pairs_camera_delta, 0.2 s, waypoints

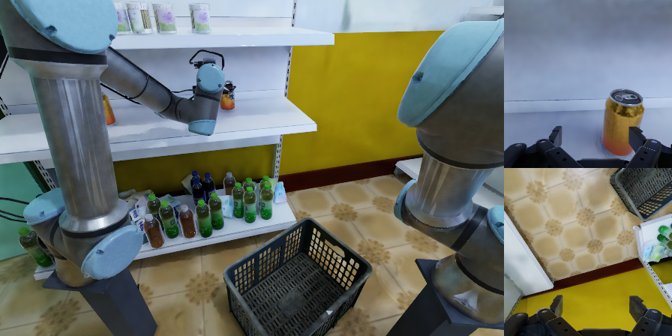R 623 -249 642, 4 45 89, -99 -6 8, 88. L -152 -300 925, -13 -19 97, 99 -10 11, 88. Camera 1086, 0 -82 -57

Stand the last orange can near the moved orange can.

L: position x=+50 y=+7 z=+2 rotation rx=+0.0 ry=+3.0 rz=+3.2
